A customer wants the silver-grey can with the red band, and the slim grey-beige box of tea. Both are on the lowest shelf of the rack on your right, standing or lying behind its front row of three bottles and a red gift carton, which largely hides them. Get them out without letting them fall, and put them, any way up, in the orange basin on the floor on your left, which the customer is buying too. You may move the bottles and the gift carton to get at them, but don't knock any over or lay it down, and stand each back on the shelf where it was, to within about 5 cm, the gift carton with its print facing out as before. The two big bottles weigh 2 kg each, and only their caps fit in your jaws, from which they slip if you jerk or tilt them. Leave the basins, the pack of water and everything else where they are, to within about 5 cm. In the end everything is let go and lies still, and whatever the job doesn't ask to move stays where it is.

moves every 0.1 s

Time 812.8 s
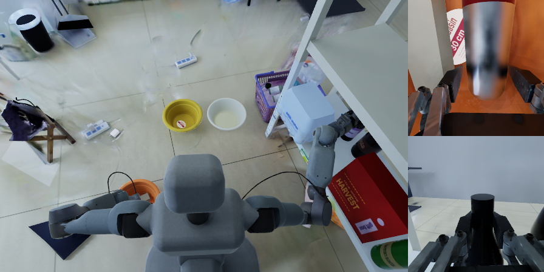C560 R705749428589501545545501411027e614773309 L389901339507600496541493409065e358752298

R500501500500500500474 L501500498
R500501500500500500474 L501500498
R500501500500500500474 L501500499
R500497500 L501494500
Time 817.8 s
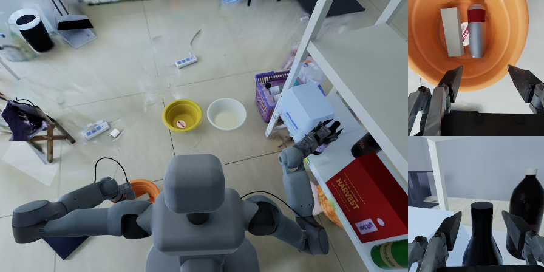C560 R655747407583499556556502417061e607780281 L389854338507600496541493409065e353713289

R500510500
R500506500
R500504500
R500502500
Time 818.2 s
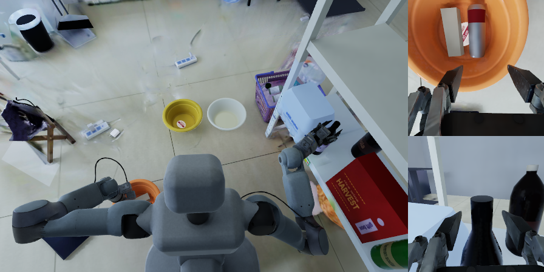C560 R655748407583500556556501417061e607781281 L389854338507600496541493409065e353713289

hold
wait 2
R500488500500501500500
R500476500501502500500
R501465501503502498500
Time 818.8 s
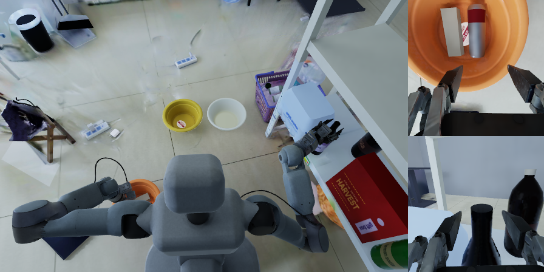C560 R656744407584501554554501416061e608780284 L389854338507600496541493409065e353713289

R504465501503503498500
R510469500503504497500
R514472499503505496500
R522480495502506496500
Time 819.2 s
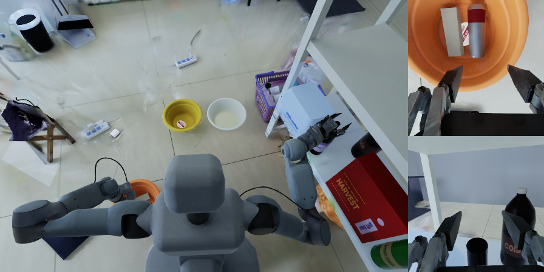C560 R660733406587495548549502413061e610778290 L389854338507600496541493409065e353713289

R527482494502505496500
R533486491502506496496
R536488490502506496500
R538492491501506496500
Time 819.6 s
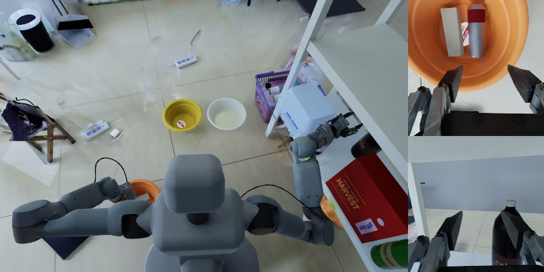C560 R673727403590489542542501409058e613775290 L389854338507600496541493409065e353713289

R540493490501506496500
R542497491501506496500
R544498492501507496500
R544501493501507496500
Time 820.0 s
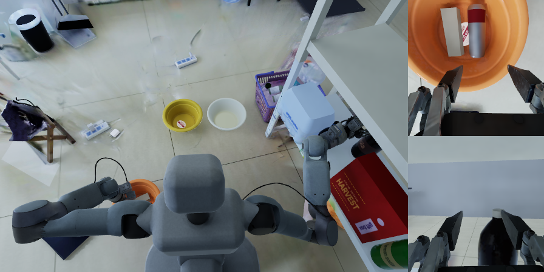C560 R690726400593483533534501406058e615772290 L389854338507600496541493409065e353713289

R542500493501507496500
R538503494500506497500
R535502495501505498500
R529501496501504498500
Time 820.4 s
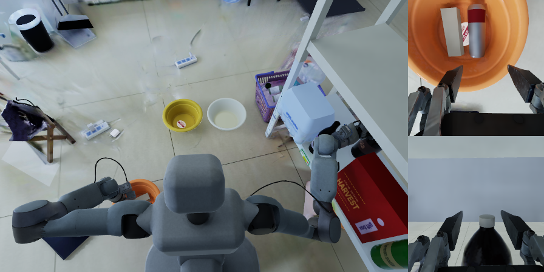C560 R704727398594480526527501404058e617770292 L389854338507600496541493409065e353713289

R523500496501504498500
R512500498
R504499500
R500497500
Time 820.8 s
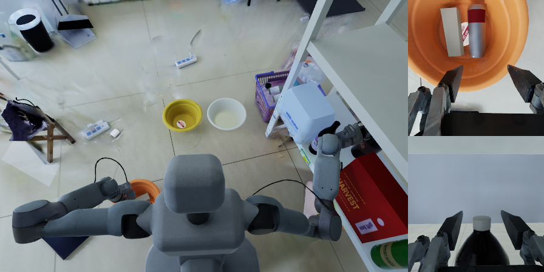C560 R709728397595479523524501403058e617769294 L389854338507600496541493409065e353713289

R500496500
R500496500
R500496500
R500497500
R500498500
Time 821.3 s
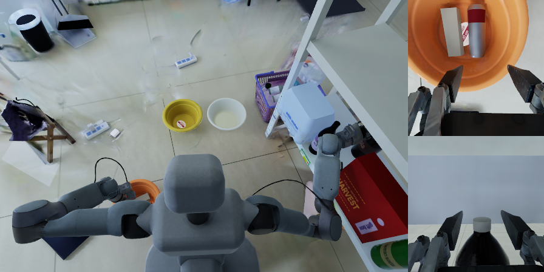C560 R709728397595478523524501403058e618769294 L389854338507600496541493409065e353713289

hold
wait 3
R505503501
R510507502
R515512503
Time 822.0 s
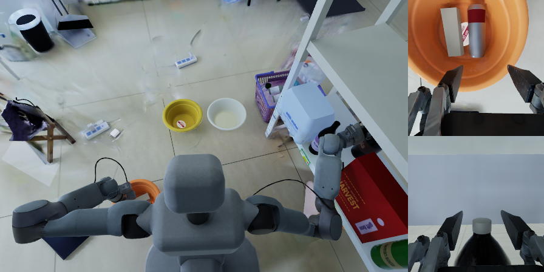C560 R712729397595478523524501403058e618769294 L389854338507600496541493409065e353713289

R516515504
R513512503
R509509502
R504504501499500500460
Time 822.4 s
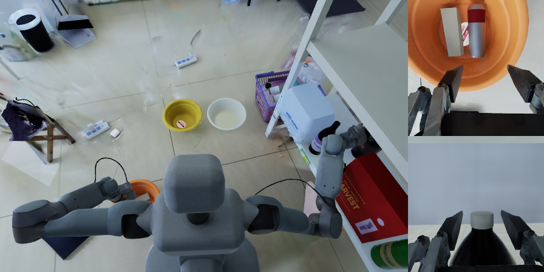C560 R716732398595478523524501403052e618768296 L389854338507600496541493409065e353713289

R501502501499500500460
R500502501500500500460
R500503500500500500473
R500502500500500500473
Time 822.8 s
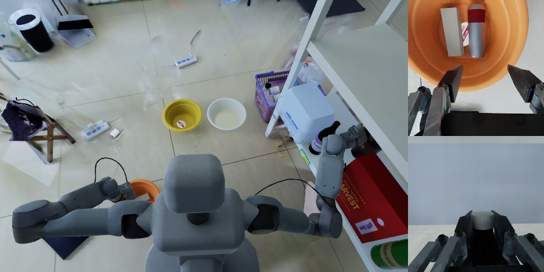C560 R716732398595478523524501403029e618768296 L389854338507600496541493409065e353713289

R500502500499500501473
R500497500
R500491500
R500485500
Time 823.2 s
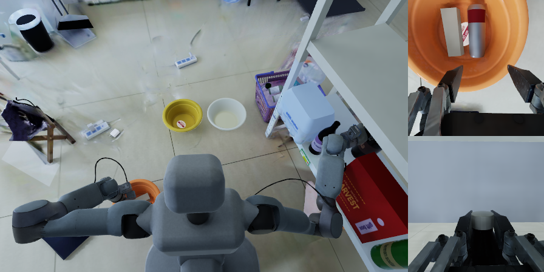C560 R716732399595480524524500403028e618768296 L389854338507600496541493409065e353713289

R500480500
R499477499
R499474498502500497490
R498475498503500497490
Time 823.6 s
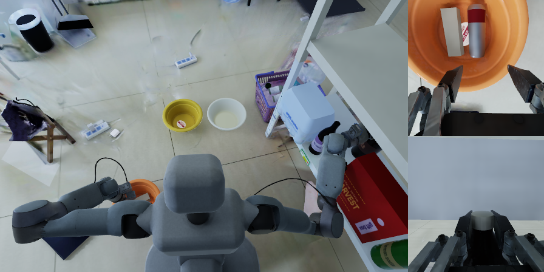C560 R717732399595482524524499403028e619767296 L389854338507600496541493409065e353713289

R498475498503500496490
R498475499503500496490
R498475499503500496490
R498475498503500496490
R498475498503500496490
R498477499503500497490
R498481499503500497490
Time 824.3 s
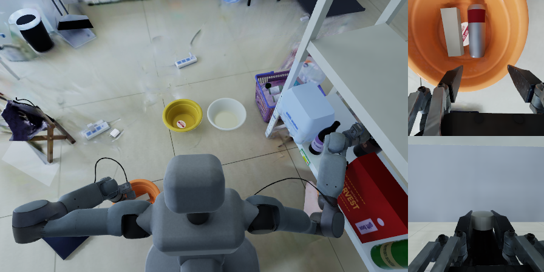C560 R717728399595480523524500403028e619766296 L389854338507600496541493409065e353713289

R498489500
R499496500
hold
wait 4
R494499497
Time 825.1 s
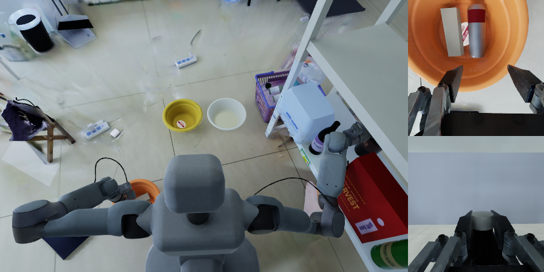C560 R716726398595479523524501403028e619766296 L389854338507600496541493409065e353713289

R488499495
R480502493
R475506491
R468505489499499501490
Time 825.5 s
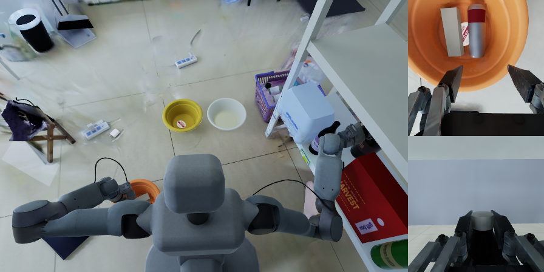C560 R708726395595479523524501403028e617769292 L389854338507600496541493409065e353713289

R464503488499498500490
R461502488499497500490
R460503488
R460503487499498500490
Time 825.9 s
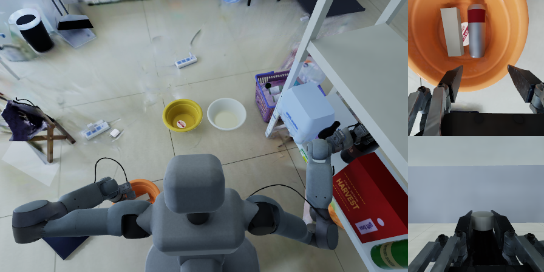C560 R692725390594479526526501404029e613774286 L389854338507600496541493409065e353713289

R460503488500497500490
R462504486e482518485
R462504486499498501490e481519487
R465504486
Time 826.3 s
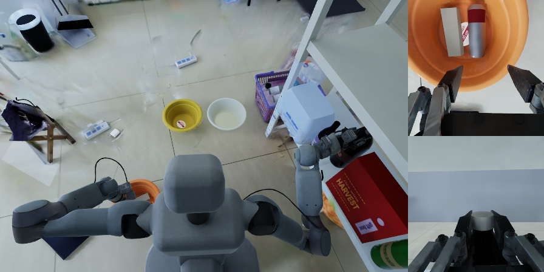C560 R677725385594479528529501404029e608779280 L389854338507600496541493409065e353713289

R466503488499498500490
R473507491
R479515494e483514491
R489521497e482515493
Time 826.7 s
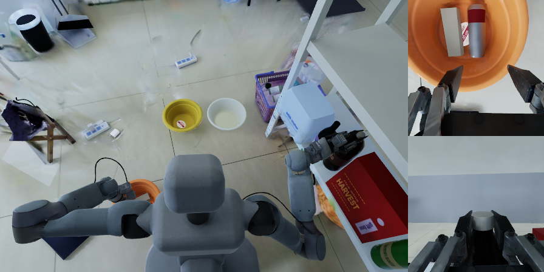C560 R667726381593477529530501405029e603783277 L389854338507600496541493409065e353713289

R496523499
R498519501
R500519500
R501516500498500501534e488509497
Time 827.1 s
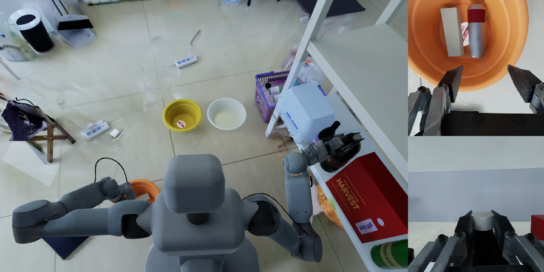C560 R666729381593476529531502405031e600785276 L389854338507600496541493409065e353713289

R501512500498500501534e488510499
R502514501498500503527
R504530505495500506509
R504530505495500505500
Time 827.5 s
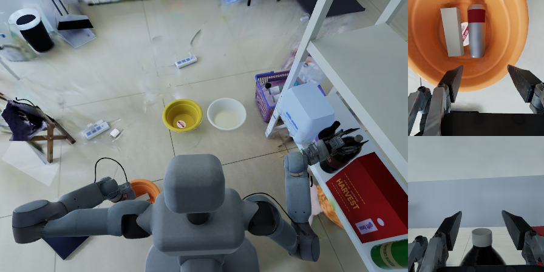C560 R665726380592473528530504405061e599787276 L389854338507600496541493409065e353713289

R504531505495499505500
R503521503496499504500
R501511501498500502500
R500505500
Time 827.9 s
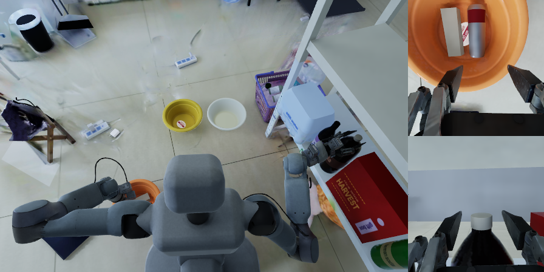C560 R666731381593478530531501405061e598787275 L389854338507600496541493409065e353713289

R500504501
R501502500
R500502500
hold
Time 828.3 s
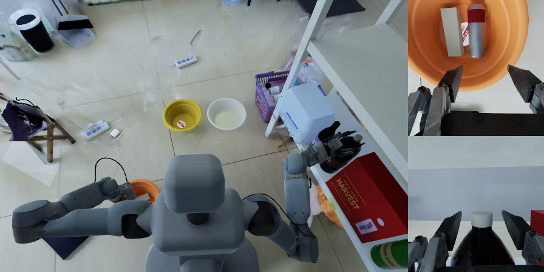C560 R666732381593478530531501405061e598787275 L389854338507600496541493409065e353713289

hold
hold
R494497499500499500500
R488494498500497500500
R477491496500494500500
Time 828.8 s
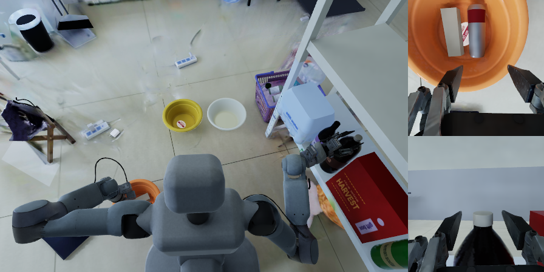C560 R663731380592478533534501406061e597787273 L389854338507600496541493409065e353713289

R469489494500491500500
R465490496500487500500
R466492497500486501500
R472494496500489501500
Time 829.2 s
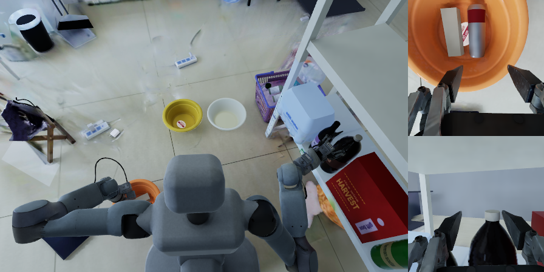C560 R650729379585480549550501413061e593785262 L389854338507600496541493409065e353713289

R477494496500491500500
R485497498500493499500
R490497498500496499500
R496498498
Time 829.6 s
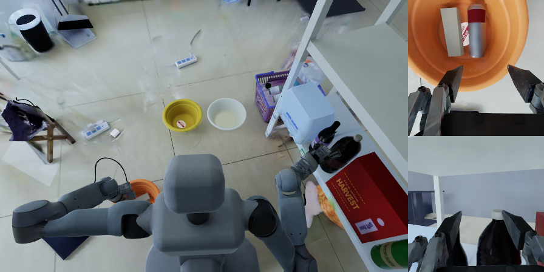C560 R644728379581480556557501418061e590783255 L389854338507600496541493409065e353713289

R498498499
hold
hold
hold
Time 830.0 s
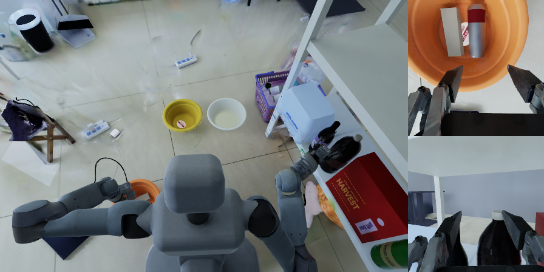C560 R644728379580480556557501418061e590782254 L389854338507600496541493409065e353713289

hold
hold
hold
hold
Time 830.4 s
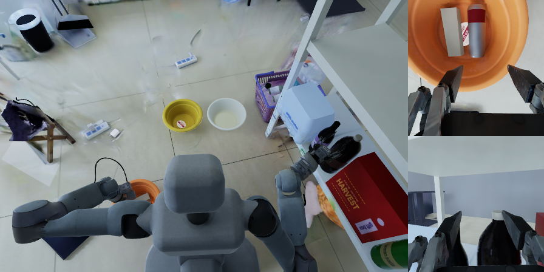C560 R643728379580480556557501418061e590782254 L389854338507600496541493409065e353713289

hold
hold
hold
hold
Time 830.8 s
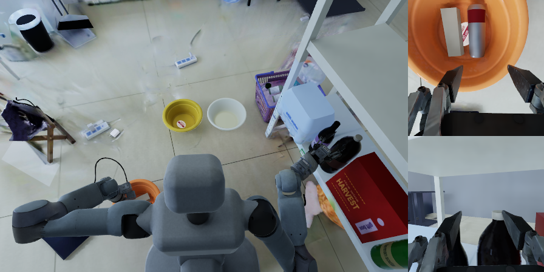C560 R643728379580480556557501418061e590782254 L389854338507600496541493409065e353713289

done
